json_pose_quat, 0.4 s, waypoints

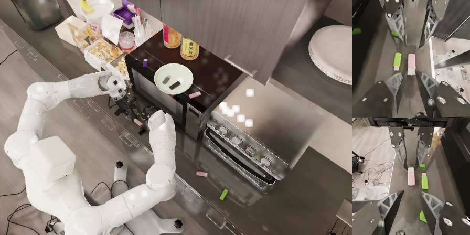R 481 95 38, -2 57 -82, 100 3 0, 33. L 478 169 29, 3 -51 -86, -100 -7 1, 18. Camera 123 -486 1242, 37 35 -86, 69 -72 0
{"right": {"position": [0.481, 0.095, 0.038], "rotation": [0.216, -0.664, -0.685, -0.208], "gripper": 0.033}, "left": {"position": [0.478, 0.169, 0.029], "rotation": [0.184, 0.704, -0.658, 0.191], "gripper": 0.018}}

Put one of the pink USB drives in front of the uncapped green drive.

{"right": {"position": [0.481, 0.094, 0.038]}, "left": {"position": [0.477, 0.161, 0.017], "rotation": [0.184, 0.703, -0.660, 0.190], "gripper": 0.000}}
